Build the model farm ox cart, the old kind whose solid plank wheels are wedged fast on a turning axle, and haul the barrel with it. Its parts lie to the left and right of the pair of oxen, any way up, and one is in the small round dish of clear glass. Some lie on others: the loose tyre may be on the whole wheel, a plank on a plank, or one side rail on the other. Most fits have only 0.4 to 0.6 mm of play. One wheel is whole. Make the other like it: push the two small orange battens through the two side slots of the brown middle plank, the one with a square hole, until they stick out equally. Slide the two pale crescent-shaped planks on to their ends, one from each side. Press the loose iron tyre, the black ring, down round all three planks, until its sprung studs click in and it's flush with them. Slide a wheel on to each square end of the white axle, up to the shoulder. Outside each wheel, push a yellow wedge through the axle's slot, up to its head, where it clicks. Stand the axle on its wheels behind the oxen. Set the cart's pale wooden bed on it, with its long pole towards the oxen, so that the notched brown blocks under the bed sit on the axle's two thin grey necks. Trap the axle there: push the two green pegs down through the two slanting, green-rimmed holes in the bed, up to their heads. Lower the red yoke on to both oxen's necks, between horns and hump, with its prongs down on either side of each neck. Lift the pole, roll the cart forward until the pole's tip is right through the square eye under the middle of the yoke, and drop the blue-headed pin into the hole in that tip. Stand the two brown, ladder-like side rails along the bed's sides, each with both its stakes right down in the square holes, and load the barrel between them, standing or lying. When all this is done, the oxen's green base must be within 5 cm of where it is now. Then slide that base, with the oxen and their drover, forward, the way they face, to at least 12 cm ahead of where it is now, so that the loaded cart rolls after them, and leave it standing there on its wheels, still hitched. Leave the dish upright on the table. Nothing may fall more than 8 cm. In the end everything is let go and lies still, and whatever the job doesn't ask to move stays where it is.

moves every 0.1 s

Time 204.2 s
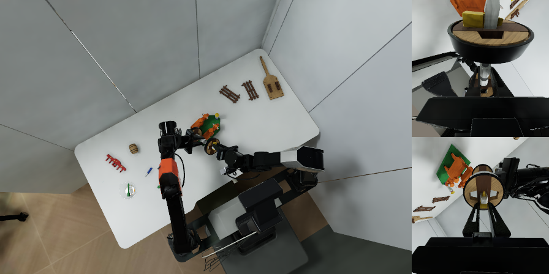C577 R514812311438557554424442473020 L502826318586547520513442580020

R500502500500500499506
L504500498
L504499498
L504499498
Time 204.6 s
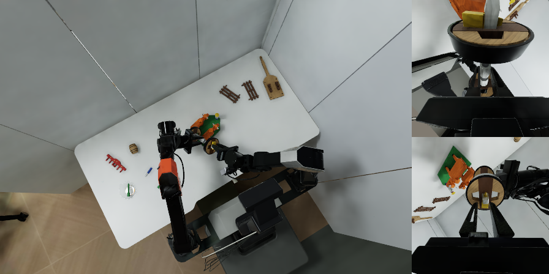C577 R514813310438557553423442472023 L501826318586547520513442581020

R507493491499499500500 L503500499
R514488481 L502500499
R520490490496503503500
R524496504493507505500
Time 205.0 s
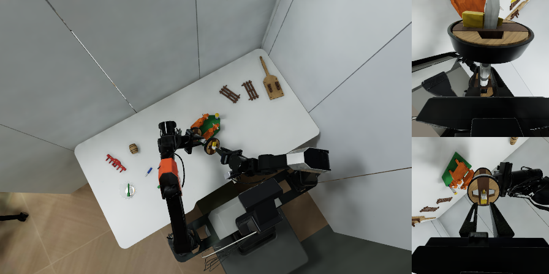C577 R518810305437558552424440474023 L502826318586547519514443581020

R526507518490511505506 L490509496501500508490
R525512524489513506506 L478518492501500517490
R524514527490515507508 L472520491500500520490
R523515527490515507505 L471519491500500519490
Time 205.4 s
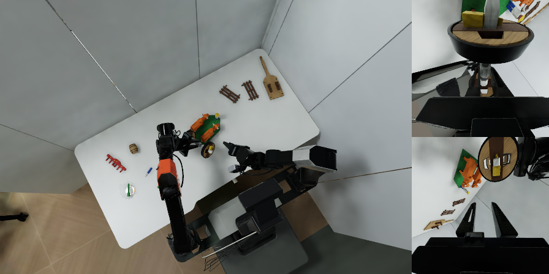C577 R527814313441560553427431497030 L496833315575563518525446580020

R523515526490515507506 L471520492500502518490
R523514526490515507500 L472519492500504518490
R523514526490515508506 L471520492499505518490
R523514526490516508500 L472522492498505518490
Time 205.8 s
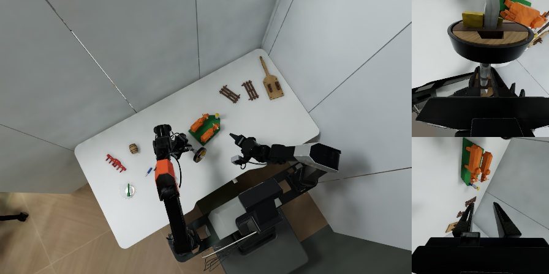C577 R535819322444562555438425522038 L485841312557581515544455578020

R523514525491516507506 L472524492496506518490
R523514525491516507500 L473524492496507517490
R523514525491516508506 L474524492495507516490
R523514525492516508500 L473524491494508516490
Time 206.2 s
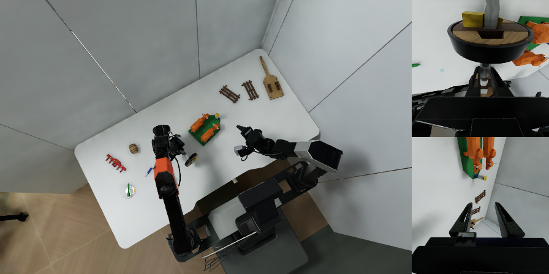C577 R543825331449564558454423544045 L474849308536593506561472574020

R523514524492516508506 L479524493495507513490
R522515524492516508500 L485526496497504509490
R522515524492517508505 L492523497498502504490
R523516524492517507500 L497519497
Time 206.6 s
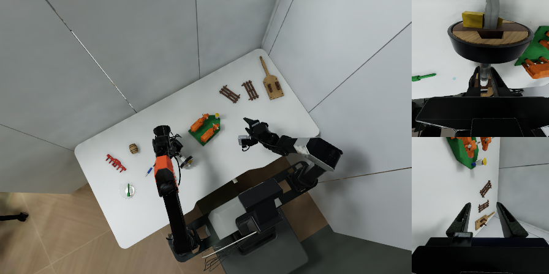C577 R552830341455564562479425563053 L469858307524597500570483570020

R523515524493516508506 L498511498
R523514524493516508500 L497505498
R523515524493516508506 L497503499
R523515524493516509500 L497503499
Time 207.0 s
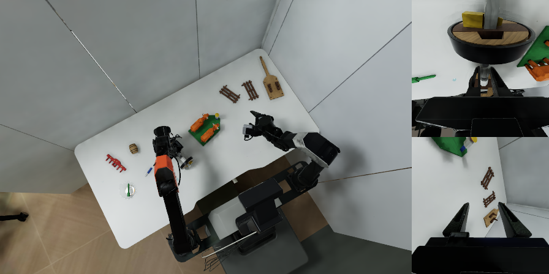C577 R558834348459565564500430571059 L469859307524597500570483570020

R523516524494517509506 L497503499
R524516523494517509500 L497503499
R523516523494516509506 L498502500
R524515523494516509500
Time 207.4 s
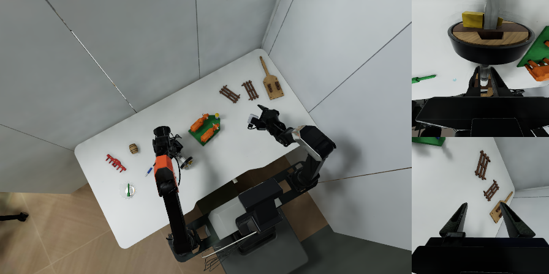C577 R567840358465565567529439574067 L469859307524597500569483570020

R523515524494516510505
R523514525494516510500
R524515525495516510506
R523514526496516511505
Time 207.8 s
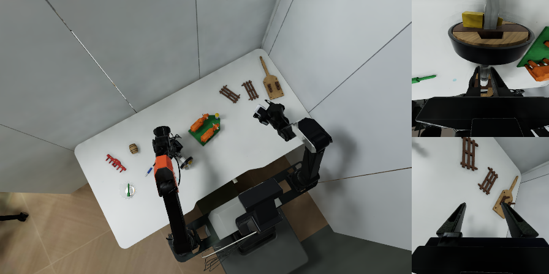C577 R574845366469566568550450571073 L468859307524597500569483570020

R523514526496516511506
R524515526495515511500
R524515526496515512506
R525514527496516512505
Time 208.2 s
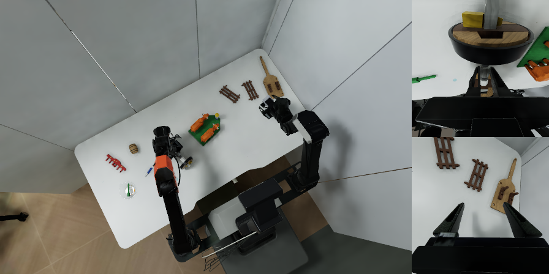C577 R583850375472565570572466561080 L468859307524597500569483570020

R525515527496515512507
R525514527497515512505
R524514525497514511506
R521512522497511509500
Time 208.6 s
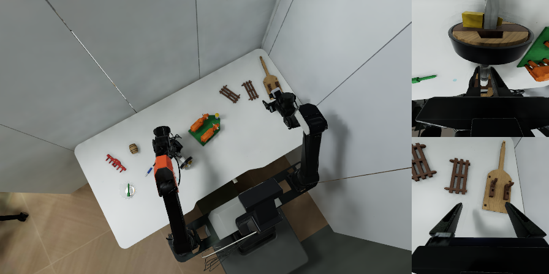C577 R592857385475565572588485545089 L468859307524597500570483570020

R518509519498509508500
R511505511499505504500
R509505509500504503505
R508504510500505504505
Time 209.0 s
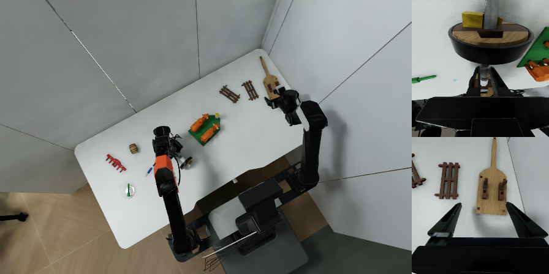C577 R595859390476565572592492538093 L468859307524597500570483570020

R510505510499505504500
R509504508499504504500
R508503508500504503500
R507503507500504503500
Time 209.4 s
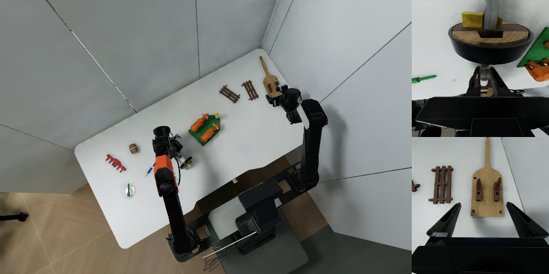C577 R598860392476564573594497534094 L468859307524597500570483570020

R507503507499503503500
R508502507500503503500
R506501505500503501500
R504502502
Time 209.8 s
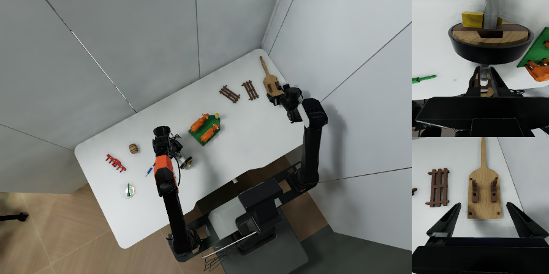C577 R599861394476564573595500531094 L468859307524597500570483570020

R502500502
R502500502
R502500501
R502500501
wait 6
R497505505
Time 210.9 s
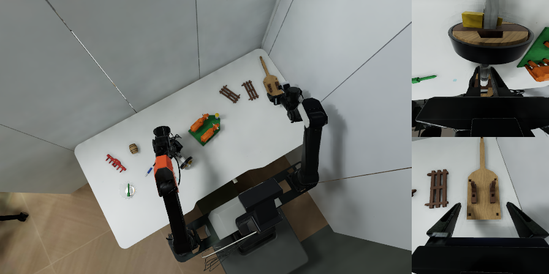C577 R600861394476564573595500531094 L468859307524597500570483570020

R495509509
R494511509499499501500
R494508507
R495505506
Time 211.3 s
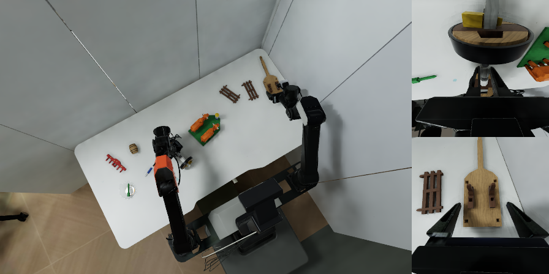C577 R599864398477564573596500529094 L468859307524597500570483570020

R495503504
R495504503
R494504504
R494505505
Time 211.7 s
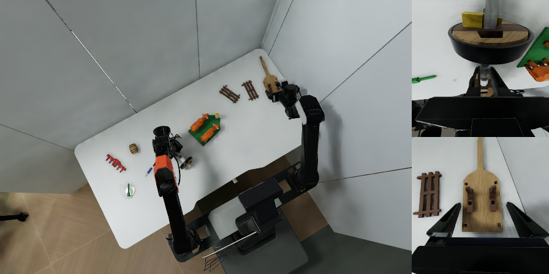C577 R599866400477564573596500530094 L468859307524597500570483570020

R494505505
R496503502500499500460
R496501500500499500460
R497501499500499500460
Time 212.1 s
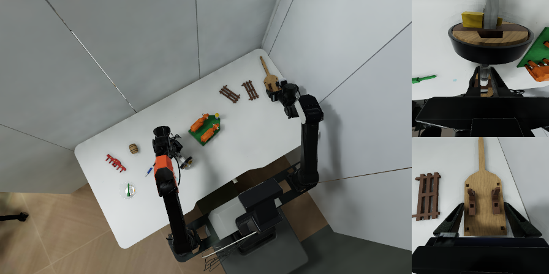C577 R598867401477564573595500530080 L468859307524597500570483570020

R497501499500499500460
R497501499500499500460
R497501499500499500460
R497501499
R497501498
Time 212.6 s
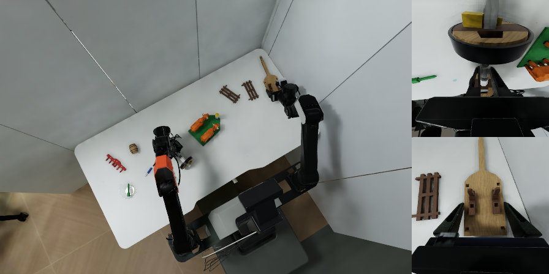C577 R598867401477564573595500530080 L468859307524597500570483570020

R498501499
hold
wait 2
R500495500 L500500500500500500514
R500490500 L500500500500500500513
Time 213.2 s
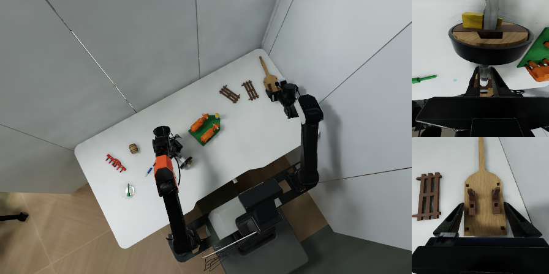C577 R598867401476564573595500530080 L468859307523597500570483570026

R501481500 L499494500500500500510
R503474500 L499486500
R502477503 L498483501
R502484505503500501490 L498485501
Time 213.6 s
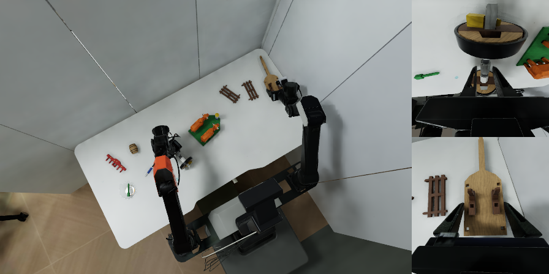C577 R597862400476566572595501531080 L467856306523597499569484570031

R502492504 L499488500
R502495503 L499489500
R502495503 L499489501
R502495503 L499489501
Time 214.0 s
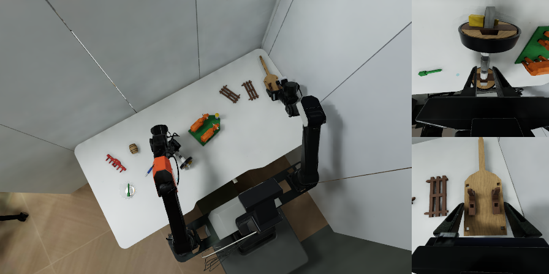C577 R597862400476566571595501531080 L466854306523597499569484570031

R502495503 L500491500
R502495502 L501493500
R502497502 L501495500
L501497500
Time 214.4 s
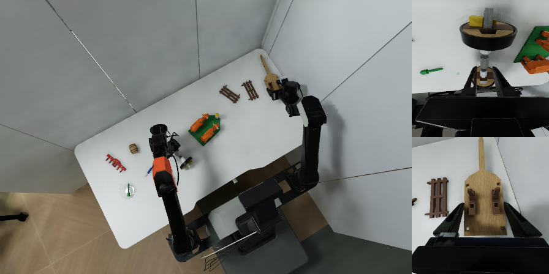C577 R597860400476565572595501531080 L466852307523597499569484570031

L501497500
L501497500
L502497500
L502498500
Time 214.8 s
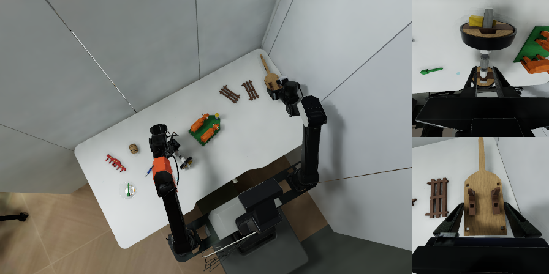C577 R598860400476565572595501531080 L466852307523597499569484570031

hold
R493488495500502502490
R486475490499503504490
R481466487500502505490
R483474489500500504490
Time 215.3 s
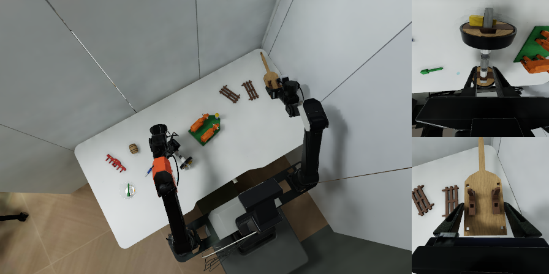C577 R594851399475563574596506528080 L466852306523597499569484570031

R485477489499501504490
R484474487498503505490
R480468486500502505490
R484473490501501503490
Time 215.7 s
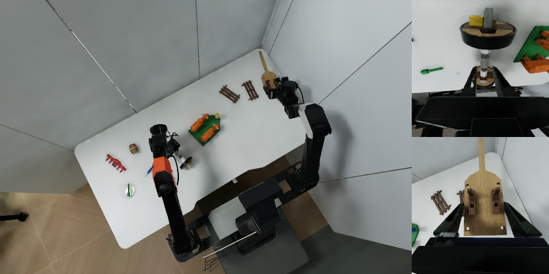C577 R588841394473562574596513524080 L466851306523597499569484570031

R483477488500501504490
R479478485499502506490
R474474482499501507490
R480480486500500504490
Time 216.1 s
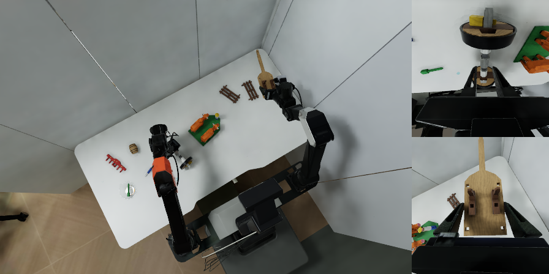C577 R581833389471561574596521521080 L466851306523597499569484570031

R479485485499502507490
R474488480497504511490
R471488477498502511490
R470492476498501511490
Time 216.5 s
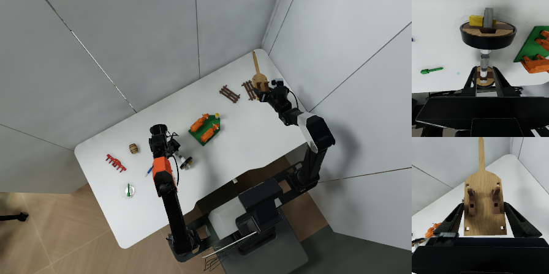C577 R572827383466557575592536515080 L466851306523597499569484570031

R469496476497502512490
R469499476497502511490
R469500475497501511490
R468501474496501512490
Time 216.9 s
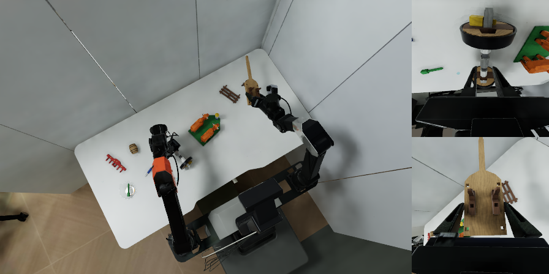C577 R562826376460554574586550510080 L466851306523597499569484570031

R469502475496501512490
R468502476496501512490
R468503475496501512490
R470503476496500510490
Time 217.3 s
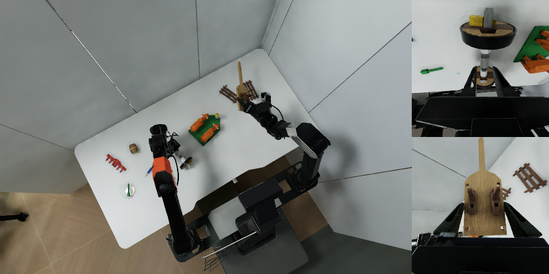C577 R548825367452548573573568503080 L466851306523597499569484570031

R471504476495500511490
R470503475494501512490
R473503477495501510490
R471503477495500511490 L503495504503497495509
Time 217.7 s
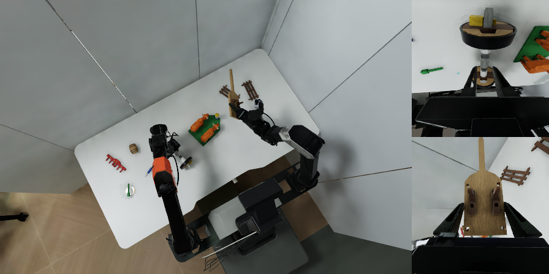C577 R537825359446545571560580496080 L467851307525597500569482570033

R469502476494501513490 L505490508506495490509
R473502478495500510490 L503488509506495491505
R473502478494500510490 L501487509506495491510
R471502477493502512490 L504487510507495489509
